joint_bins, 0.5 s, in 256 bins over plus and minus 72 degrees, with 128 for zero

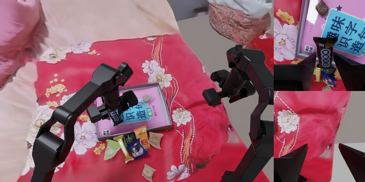R joints -63 106 88 -74 0 -24, 321 -402 108, -3 0 -100, 14 -99 -1, 69. L joints 15 135 126 -83 0 -58, 350 25 73, -3 2 -100, 32 -95 -3, 37. Camera -57 -3 803, 57 -9 -82, -15 -99 0

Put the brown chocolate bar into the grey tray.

128 128 128 128 128 128 209 129 129 110 147 128 127 96
